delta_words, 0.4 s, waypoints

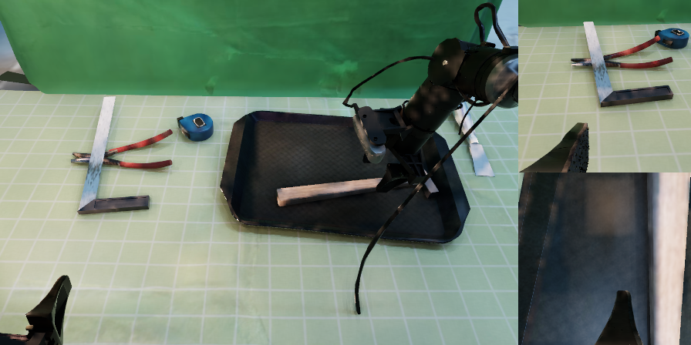R 213 465 417, -22 97 5, -17 -9 98, 57. L -266 384 172, 5 25 97, 100 4 -6, 100. Camera 528, 1 75 66, 100 -2 0

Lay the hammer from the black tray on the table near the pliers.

R left 6 down 43 away 5 tipaway 0 close 4
